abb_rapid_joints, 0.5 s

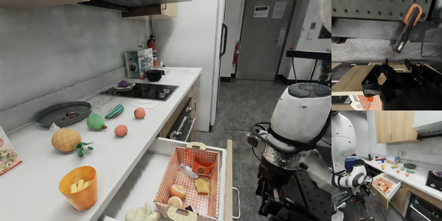R joints 33 13 -25 -174 -33 191 38, 267 85 118, 6 3 -100, -6 100 2, 61. Camera 382 468 577, 37 -82 -44, -92 -40 -4
MoveAbsJ [33.2,13.0,-25.1,-174.3,-32.9,191.3,38.2], vmax, fine, tool0;
g_MoveTo 60.7;

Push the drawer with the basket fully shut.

MoveAbsJ [30.9,29.0,-24.1,-159.8,-38.4,196.8,45.6], vmax, fine, tool0;
g_MoveTo 60.1;
